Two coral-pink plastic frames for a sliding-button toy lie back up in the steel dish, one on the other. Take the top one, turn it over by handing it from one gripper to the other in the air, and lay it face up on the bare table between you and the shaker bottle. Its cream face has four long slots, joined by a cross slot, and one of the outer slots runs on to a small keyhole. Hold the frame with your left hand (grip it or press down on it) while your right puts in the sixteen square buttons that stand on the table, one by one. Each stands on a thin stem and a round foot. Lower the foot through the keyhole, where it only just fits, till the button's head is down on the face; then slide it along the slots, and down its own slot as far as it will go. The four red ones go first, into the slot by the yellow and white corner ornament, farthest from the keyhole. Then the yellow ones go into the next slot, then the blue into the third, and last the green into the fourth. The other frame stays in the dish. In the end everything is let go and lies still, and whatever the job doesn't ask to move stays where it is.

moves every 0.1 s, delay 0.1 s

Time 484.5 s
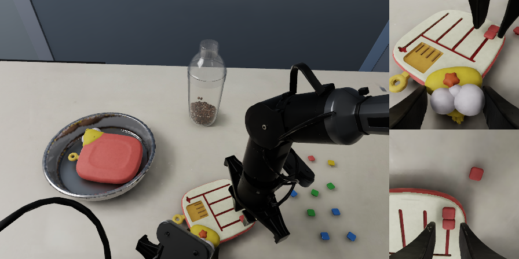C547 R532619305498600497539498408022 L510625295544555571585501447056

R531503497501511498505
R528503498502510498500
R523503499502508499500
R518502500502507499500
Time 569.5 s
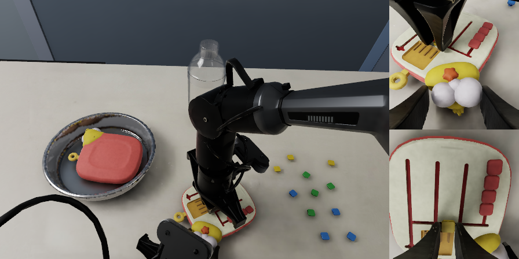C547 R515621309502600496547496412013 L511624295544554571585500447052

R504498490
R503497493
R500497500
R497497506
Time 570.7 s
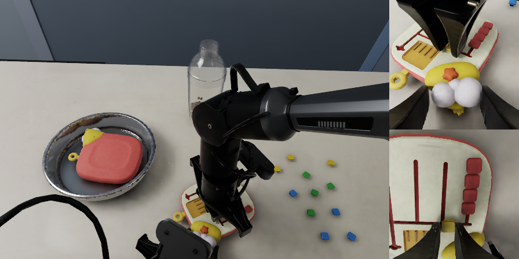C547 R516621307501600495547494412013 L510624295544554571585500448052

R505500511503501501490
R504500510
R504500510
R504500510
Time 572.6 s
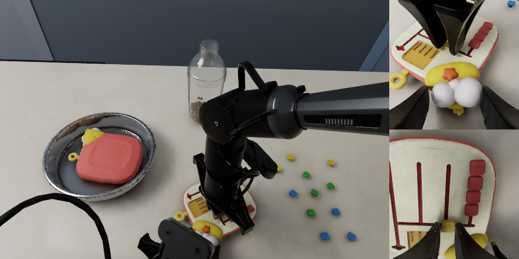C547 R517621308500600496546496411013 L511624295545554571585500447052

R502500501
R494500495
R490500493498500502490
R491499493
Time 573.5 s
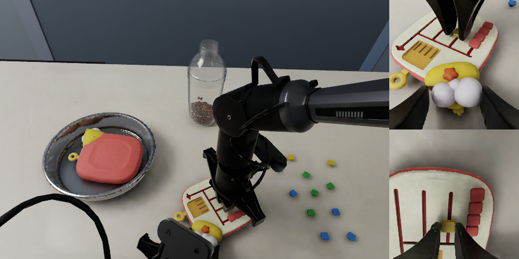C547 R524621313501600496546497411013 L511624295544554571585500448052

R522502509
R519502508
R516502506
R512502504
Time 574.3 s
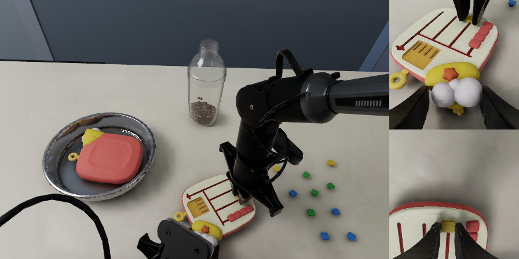C547 R530622316500600496546496411013 L511624295544554571585500448052

R499500498500499499510
R500496499500500499507
R501491498
R509490507499505499500
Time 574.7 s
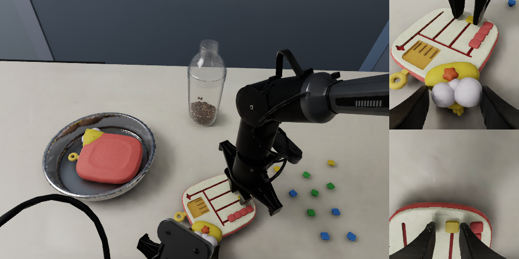C547 R530621317500600497546498411022 L511624295544554571585500447052

R518492516500510499500
R528496523500514499507
R535500525499516498507
R534502523498515498500
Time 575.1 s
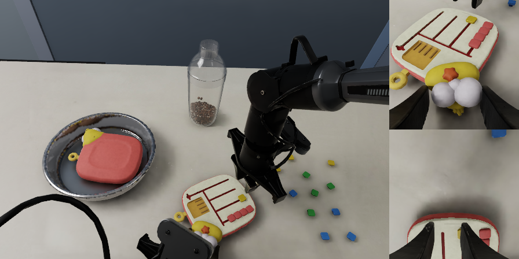C547 R534618324498600500538501407027 L511624295544554571585500447052

R535505521498515498500
R535508518497514498500
R533508515497513498500
R526508510497510498500
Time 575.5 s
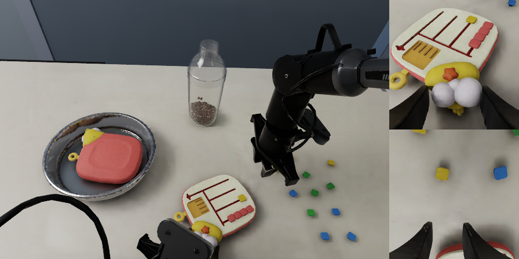C547 R544618333498600503522503403029 L511624295544554571585500447052

R522507506497508499500
R519507504497507499500
R518507503497507499500
R515507502497506499500
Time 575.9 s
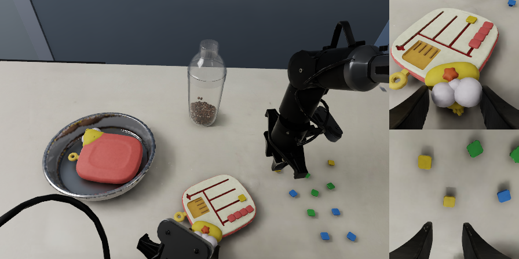C547 R552619337498600503513503401029 L511624295544554571585500447052

R511506500497505499500
R507509498497503499500
R505512496497502499500
R503514496497501499500
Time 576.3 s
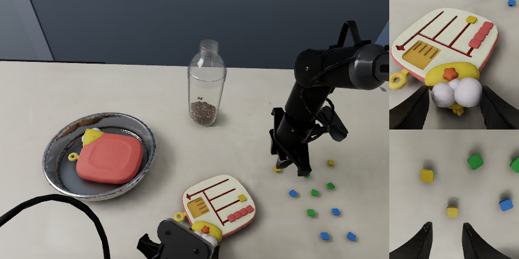C547 R554619338499600503510503401029 L511624295544554571585500447052

R503515495497501499500
R503515494496501499500
R504512493496501499500
R504510492496501499500
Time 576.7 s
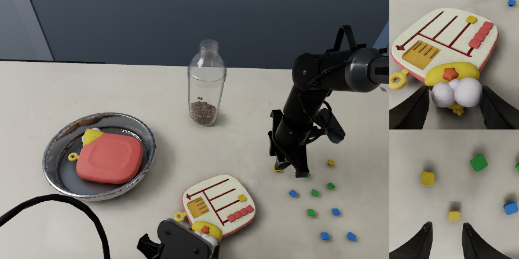C547 R553622339499600503510503401029 L511624295544554571585500447052

R504508493496501499500
R503508492496501499500
R503508493497501499500
R503508493497501499500
R503506494497501499500
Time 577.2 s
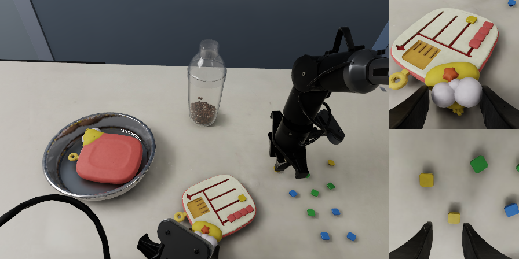C547 R554623339499600502510503401029 L511624295544554571585500447052

R502504496
R501502497
R501501498
hold
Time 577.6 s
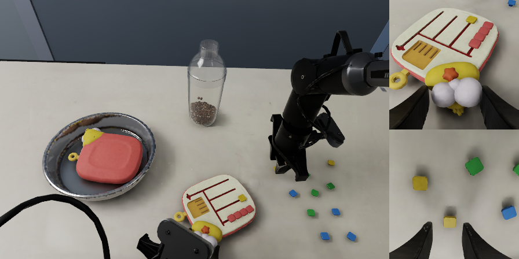C547 R554624338499600501509501400029 L511624295544554571585500447052

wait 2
R501503498
R502506498
R502505499
R500503501
R499501503501500501471
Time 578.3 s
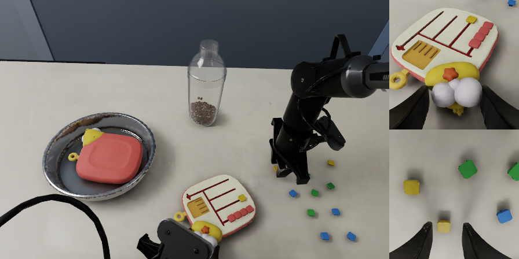C547 R555625336500600499509499400029 L511624295544554571585500447052

R499500504502500501471
R499500504502499500485
R499501503
R499500502
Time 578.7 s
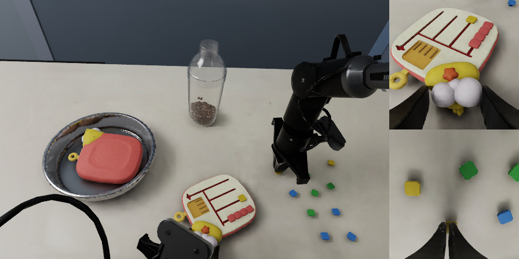C547 R555625337500600499508499400000 L511624295544554571585500447052

hold
R494491500501498501500
R488482500501497501500
R475480498502495503500
R462479498504492504500
R458481497505491505500
R455482494505491505500
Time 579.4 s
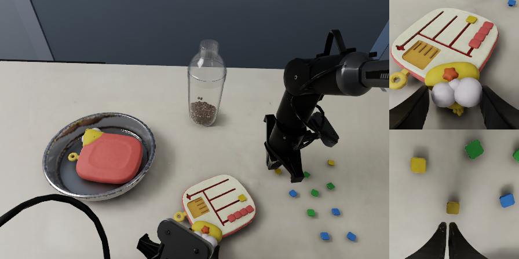C547 R547622336498600502516502401000 L511624295544554571585500447052

R454482494505491506500
R455483494505492506500
R455485492505492506500
R453487490506491506500
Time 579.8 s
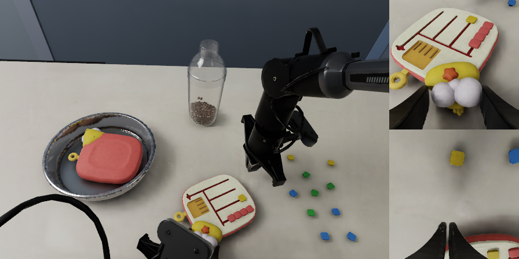C547 R535619332495600504526505403000 L511624295544554571585500447052

R455488490506492506500
R455490486505491506500
R456492483504492506500
R460493483504492506500
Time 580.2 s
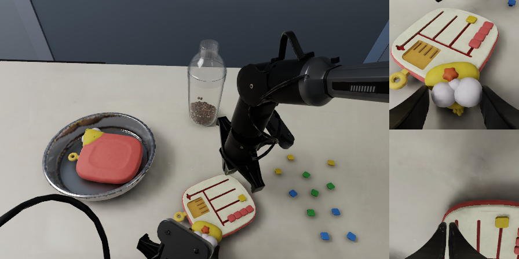C547 R523618329490599508535511407000 L511624295544554571585500447052

R463494482504493506500
R467494484504494506500
R471494485503495505500
R475493487503496504500
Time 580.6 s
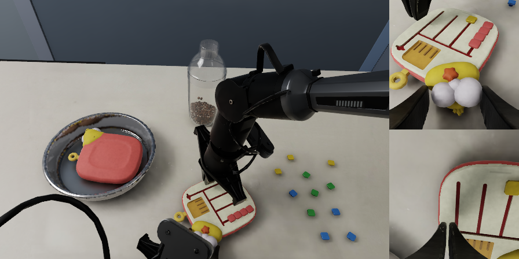C547 R513619323485598510542515411000 L511624295544554571585500447052

R481493491502498504500
R484494492501499503500
R486495493
R486495493
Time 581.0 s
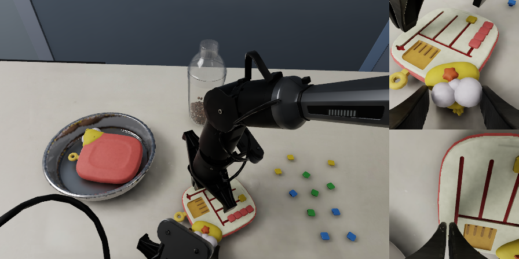C547 R508619320483598511545517413000 L511624295544554571585500447052

R486496493
R487497494
R487498495
R488498495
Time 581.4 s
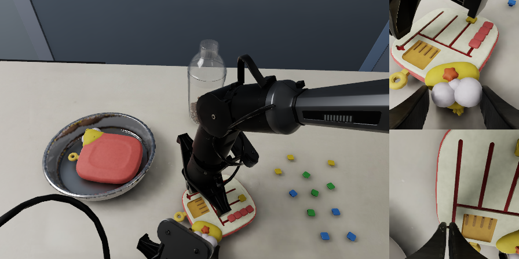C547 R505619318483598511545518413000 L511624295544554571585500447052

R490498497
R492497498
R494497499
R494496500
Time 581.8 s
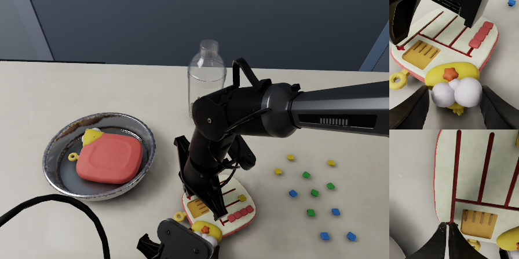C547 R504619317483598511545518413000 L511624295544554571585500447052

R494496500
R494496500
R495497500
R496498500
R498498500
hold
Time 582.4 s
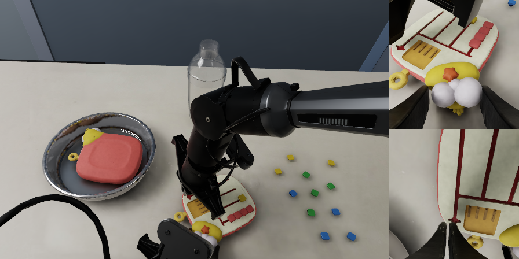C547 R503619317482598512545519413000 L511624295544554571585500447052

hold
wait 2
R510500506499503499514
R520500513498506498508
R531499519497509496510
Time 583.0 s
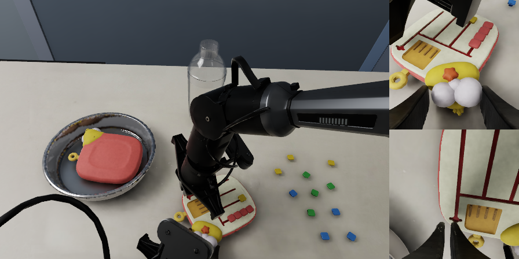C547 R504618319482598512543519412009 L511624295544554571585500447052

R539499523496511495505
R541500522495510495500
R543501521495510494510
R545501519495509494510
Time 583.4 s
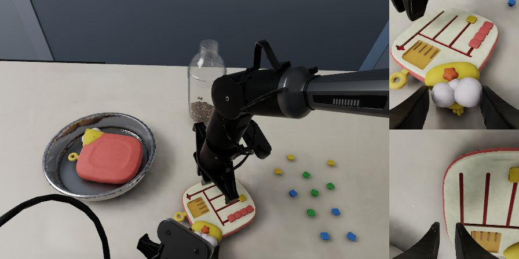C547 R514618326486599509532514406018 L511624295544554571585500447052

R547501519495510494505
R535501513496506495500
R536502511496506495506
R540503510496506495506
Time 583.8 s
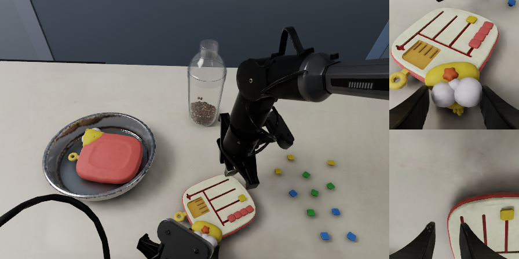C547 R525617331491599507523509403025 L511624295544554571585500447052

R546504511496507495500
R538504509497505495500
R538505507497504495500
R540506505497504496500
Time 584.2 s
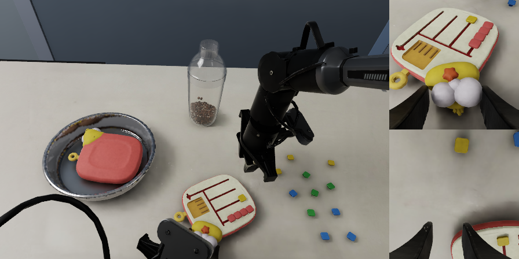C547 R536618335495600504515505401028 L511624295544554571585500447052

R542506505496504496500
R537506503496503496500
R532507499496502496500
R528506498497501497500
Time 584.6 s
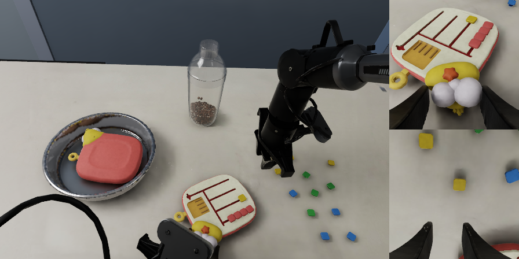C547 R546619337497600503510503401028 L511624295544554571585500447052

R526506498497501497500
R523506497497501497500
R519505496497500497500
R514508495497500498500
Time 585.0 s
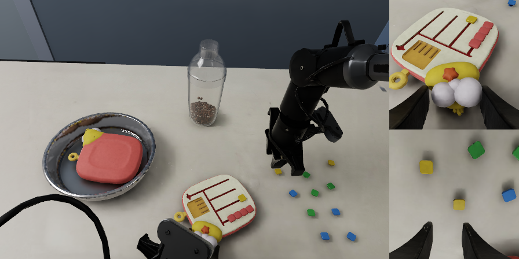C547 R551619339498600502507503400028 L511624295544554571585500447052

R511510494497499498500
R509513494498499498500
R507513496
R507511498
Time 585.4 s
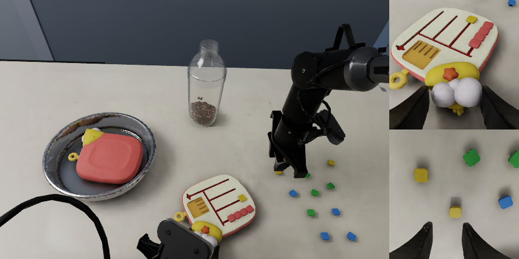C547 R553622337498600500507500400028 L511624295544554571585500447052

R507508499
R507506498
R507505497
R507504497
